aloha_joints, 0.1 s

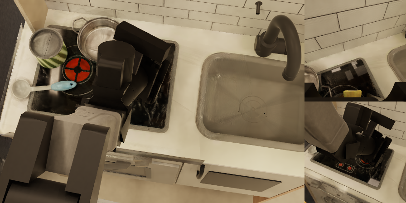R joints -3 110 41 31 15 11, 414 -59 16, 74 -30 -60, -37 -93 1, 45. Camera 98 -115 876, 29 4 -96, 14 -99 0
[-0.056, 1.920, 0.715, 0.541, 0.258, 0.187, 0.60]

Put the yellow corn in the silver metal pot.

[-0.055, 1.931, 0.737, 0.558, 0.249, 0.172, 0.61]
